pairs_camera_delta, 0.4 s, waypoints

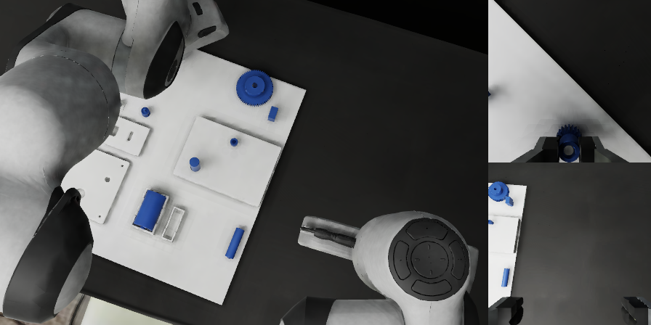R 166 113 862, 3 11 99, 96 28 -6, 77. L -123 -175 1144, 0 22 98, 92 -39 9, 14. Camera 1109, 0 -22 -98

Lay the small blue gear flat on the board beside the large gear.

R: position x=+0 y=+0 z=+0 grip=+1 | L: position x=+1 y=-4 z=-31 rotation rx=+0.0 ry=+0.0 rz=+0.1 grip=-10
